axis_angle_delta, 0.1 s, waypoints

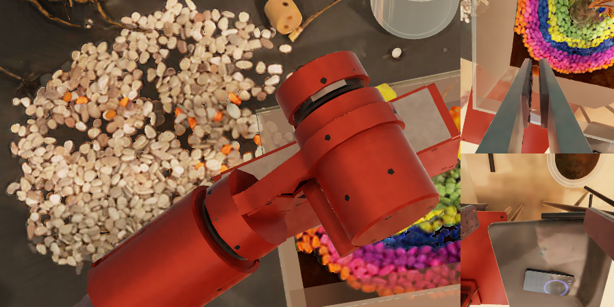R 315 -399 117, -1 3 -100, 0 -100 -3, 94. L 451 83 197, -1 -1 -100, 41 -91 0, 5. Camera 242 45 1106, 27 14 -95, 4 -99 -13

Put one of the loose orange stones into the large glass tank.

right position: 0.0 0.0 0.0; rotation: -0.76 0.07 0.64 0.1
left position: -0.4 -3.5 -5.6; rotation: 0.00 0.00 -1.00 10.7; gripper: 0.1
